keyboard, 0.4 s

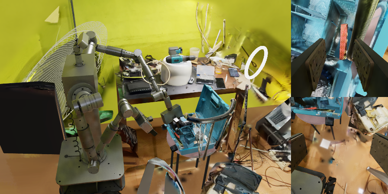R 39 1059 1203, 53 82 23, 40 0 -92, 75. L 226 1287 1483, 32 94 -15, -82 20 -53, 32. Camera 1376, 0 56 83, 100 0 0

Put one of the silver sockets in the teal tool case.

R> x1 L> d1 r16
